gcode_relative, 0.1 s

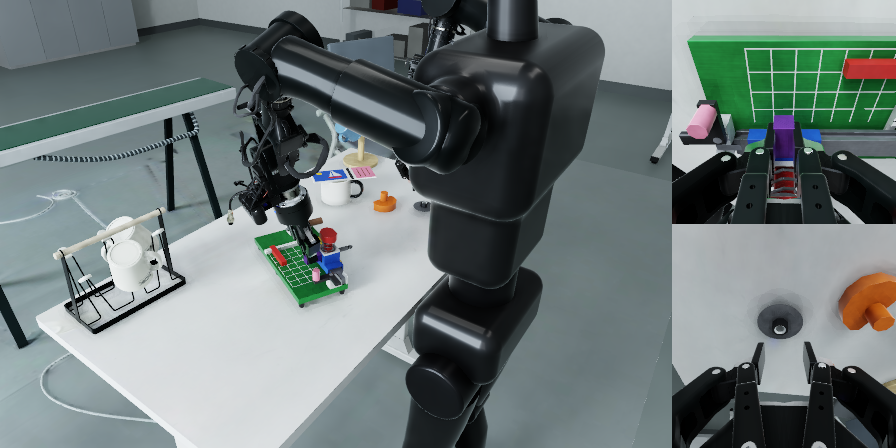R 275 -329 76, 7 -36 -93, 98 18 0, 41. L 322 98 76, -10 -24 -97, 90 -44 1, 16. Camera -257 801 704, 50 -69 -52, -81 -59 0

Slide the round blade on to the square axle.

T1 G91 G1 X-0.7 Y-0.9 Z-2.8 A-0.4 B0.3 C0.0 S40.1
T2 G91 G1 X0.0 Y0.0 Z0.0 A0.0 B0.0 C0.0 S0.0
